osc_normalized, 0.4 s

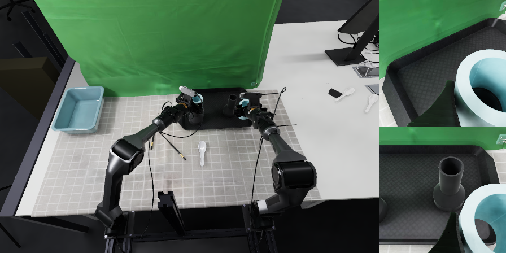R 438 -290 194, 77 1 -63, 1 -100 0, 63. L 512 -61 165, 71 -50 -50, -58 -82 0, 63. Camera -146 -21 950, 55 0 -84, -4 -100 -2

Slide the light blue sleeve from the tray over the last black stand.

[0.037, -0.011, 0.052, 0.006, 0.005, -0.012, 0.56, 0.000, 0.000, 0.000, 0.000, 0.000, 0.000, 0.55]
